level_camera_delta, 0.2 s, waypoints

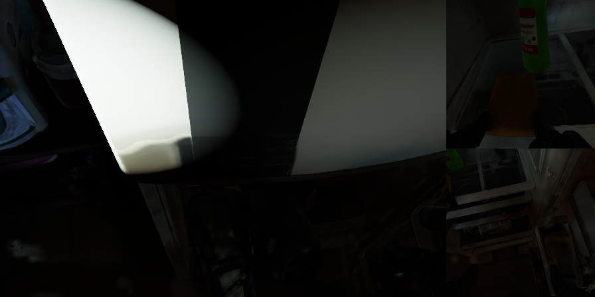R 306 835 190, 3 88 48, 100 0 -6, 89. L 37 1034 445, -24 53 81, 97 15 20, 61. Camera 1091, 0 92 39, 100 0 0

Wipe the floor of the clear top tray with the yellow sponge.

R500500500500500500501 L493493479497507504460
